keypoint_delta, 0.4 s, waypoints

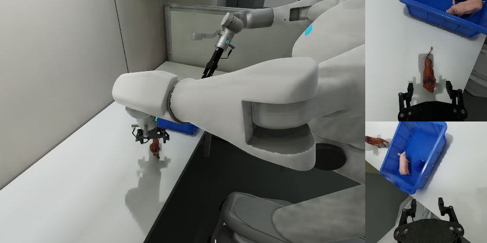R 107 435 886, -44 79 -41, -18 37 91, 47. L -103 491 521, -2 91 41, 100 0 5, 70. Camera 586, 0 62 78, 100 0 0

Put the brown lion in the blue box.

R500500500501499496499502504 L501542507484501501514501500
